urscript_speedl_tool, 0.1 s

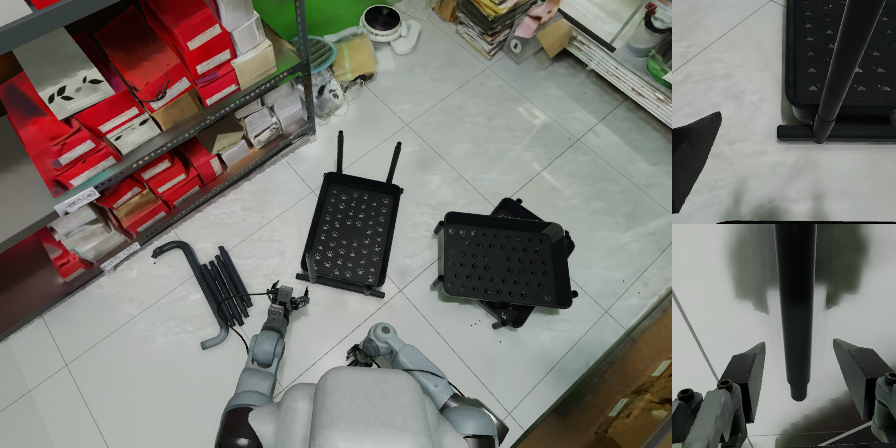R 71 1519 87, -28 93 -22, 61 0 -80, 47. L -139 1342 348, 16 58 80, 98 0 -20, 101. Camera 1573, 1 92 39, 100 -1 0

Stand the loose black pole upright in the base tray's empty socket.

speedl(in_tool([0.013, 0.003, -0.005, -0.01, 0.04, -0.01]), a=5) # right
rq_move(139) # right
speedl(in_tool([0.000, 0.000, 0.000, 0.00, 0.00, 0.00]), a=5) # left
rq_move(0) # left
